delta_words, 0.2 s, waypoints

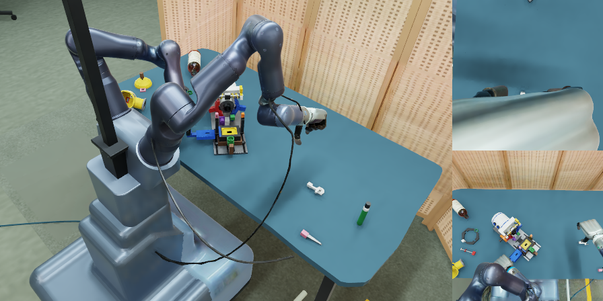R 269 793 904, -15 98 10, 56 0 83, 55, tips -13 84 129, -27 129 150, -30 77 98, -43 78 81, -58 81 72. L -136 945 1089, 17 98 -6, -7 7 100, 16, tips -4 93 113, 16 108 145, 17 78 90, 32 83 76, 51 85 69. Camera 994, 1 69 72, 100 -1 0

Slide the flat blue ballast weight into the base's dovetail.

R right 0 tipaway 0 open 5t500501499i500500500r500500500 L right 3 down 1 near 1 tipaway 0 close 16t500500500i500500500
